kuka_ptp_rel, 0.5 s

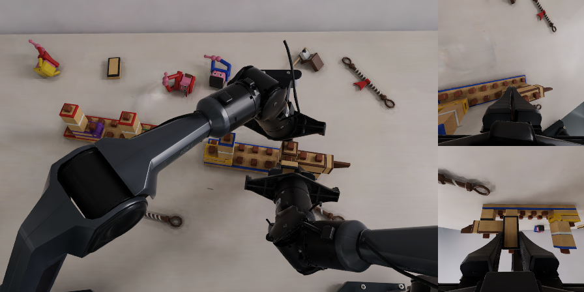R joints 57 94 -34 -74 51 -47, 258 -135 93, 76 -14 -64, 17 98 -1, 31. L joints -51 132 -112 -9 52 -29, 335 -139 109, 20 -37 -91, -33 -90 30, 0. Camera -4 8 698, 47 -1 -88, -2 -100 0

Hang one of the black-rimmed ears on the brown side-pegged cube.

R: PTP_REL {A1 -1.48, A2 0.40, A3 -0.53, A4 -0.89, A5 -0.74, A6 -0.44}
R: GRIP(0.0)
L: PTP_REL {A1 -0.02, A2 -0.01, A3 0.10, A4 0.06, A5 0.14, A6 0.20}
